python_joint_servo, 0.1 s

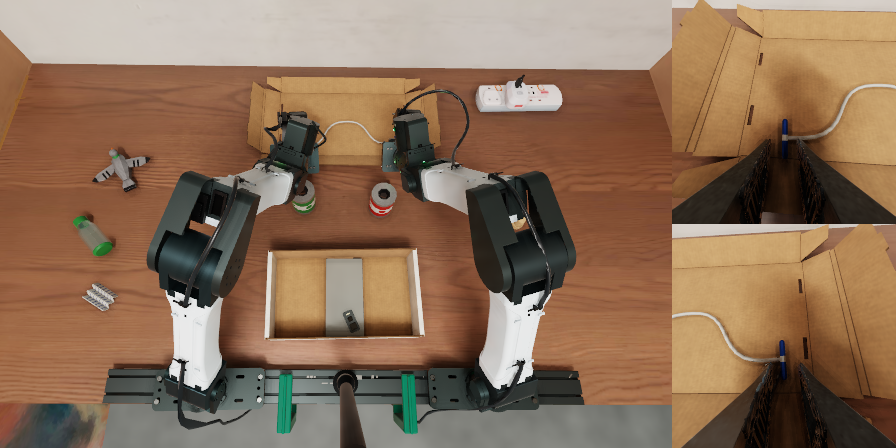R joints 17 127 73 7 9 11, 524 -128 17, 69 3 -72, 4 -100 0, 26. L joints -21 126 73 5 -15 -17, 514 113 16, 69 4 -72, 5 -100 -1, 30. Camera 65 30 790, 32 -1 -95, 0 -100 1
right.servo_j([0.293, 2.219, 1.271, 0.126, 0.161, 0.184])
right.gripper.move(0.026)
left.servo_j([-0.370, 2.205, 1.281, 0.082, -0.264, -0.305])
left.gripper.move(0.030)

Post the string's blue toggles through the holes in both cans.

right.servo_j([0.294, 2.223, 1.270, 0.115, 0.157, 0.187])
right.gripper.move(0.000)
left.servo_j([-0.371, 2.216, 1.281, 0.066, -0.260, -0.312])
left.gripper.move(0.000)
